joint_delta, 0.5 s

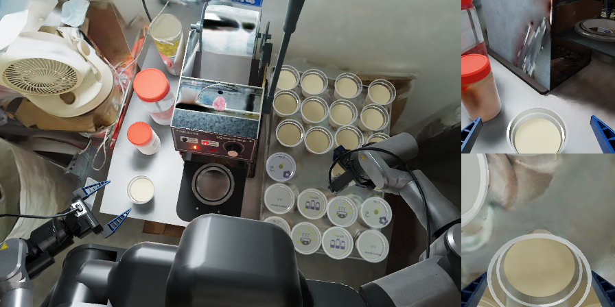R joints -53 -75 66 -89 98 -65 -19, 370 -359 89, 0 0 -100, 67 75 0, 97. L joints 45 36 21 -98 -42 -69 25, 174 324 169, 72 -65 -26, -67 -74 0, 101. Camera 132 -17 1128, 23 3 -97, 15 -99 0

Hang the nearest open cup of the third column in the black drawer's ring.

R432401446394426392527492 L533469433442458440561474
